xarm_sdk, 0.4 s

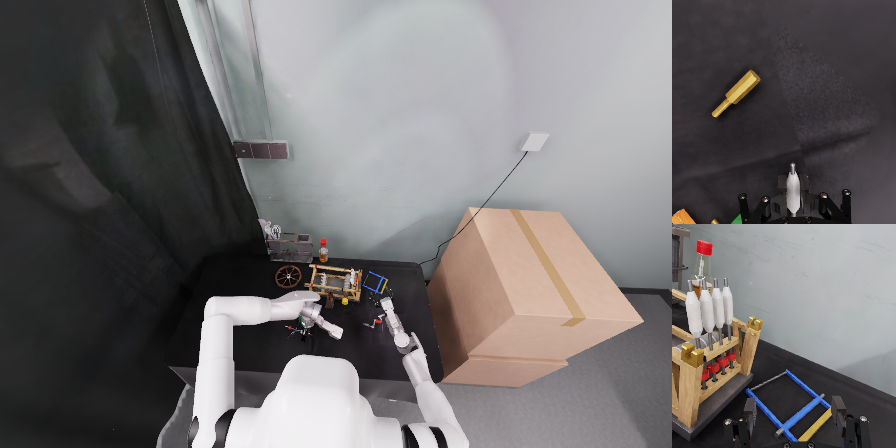R 587 -223 86, 94 31 -12, 33 -90 30, 71. L 396 103 13, 3 8 -100, -97 24 -1, 12. Camera -54 -29 1213, 69 3 -73, 7 -100 3
right.set_servo_cartesian([586.9, -223.3, 85.8, 111.3, -71.5, 87.7])
right.set_gripper_position(850)
left.set_servo_cartesian([396.5, 103.0, 12.9, -179.7, 5.1, -103.8])
left.set_gripper_position(146)

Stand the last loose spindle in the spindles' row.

right.set_servo_cartesian([587.0, -223.3, 86.0, 111.4, -71.5, 87.5])
left.set_servo_cartesian([395.0, 102.9, 19.8, -180.2, 4.9, -103.8])
left.set_gripper_position(0)
